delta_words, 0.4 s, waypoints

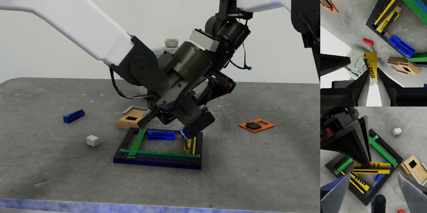R 61 239 678, -60 78 -19, -53 -21 82, 78. L 35 258 649, 16 52 84, -80 56 -20, 10. Camera 368, 0 37 93, 100 0 0

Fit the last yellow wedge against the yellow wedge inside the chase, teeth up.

R right 45 up 6 near 6 tipaway 1 cw 10 tipright 7 open 1 L left 1 up 8 near 11 tipright 1 close 10
